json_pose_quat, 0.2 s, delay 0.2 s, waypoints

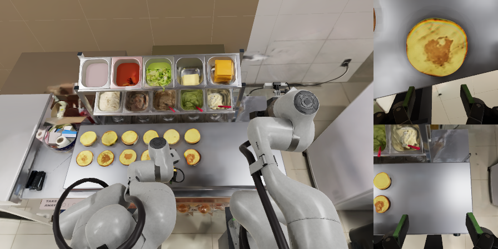R 350 -355 394, 46 0 -89, 1 -100 0, 85. L 208 100 44, -11 4 -99, -25 -97 -1, 70. Camera -184 -38 1189, 54 1 -84, -1 -100 -2
{"right": {"position": [0.350, -0.355, 0.394], "rotation": [0.001, 0.971, 0.008, 0.239], "gripper": 0.085}, "left": {"position": [0.208, 0.100, 0.044], "rotation": [0.010, -0.990, 0.127, 0.058], "gripper": 0.070}}

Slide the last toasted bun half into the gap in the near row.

{"right": {"position": [0.350, -0.354, 0.395], "rotation": [-0.001, 0.972, 0.011, 0.236]}, "left": {"position": [0.218, 0.100, 0.009], "rotation": [0.008, -0.990, 0.126, 0.057]}}
